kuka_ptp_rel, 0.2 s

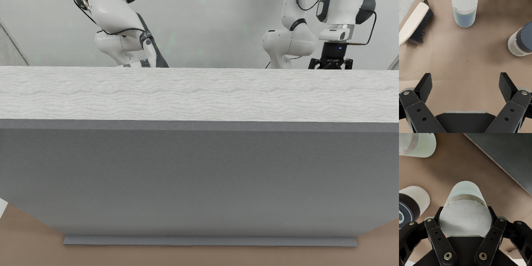R joints 8 13 10 -103 -2 117 -17, 590 -209 142, 0 0 -100, 61 -79 0, 77. L joints -16 -61 16 -158 18 127 -8, 372 448 273, 47 0 -88, 0 -100 0, 88. Camera 1055 -30 879, -60 0 -80, -1 100 1

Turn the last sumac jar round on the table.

R: PTP_REL {A1 1.30, A2 -0.28, A3 -0.22, A4 -0.42, A5 0.13, A6 0.36, A7 10.87}
R: GRIP(36.8)
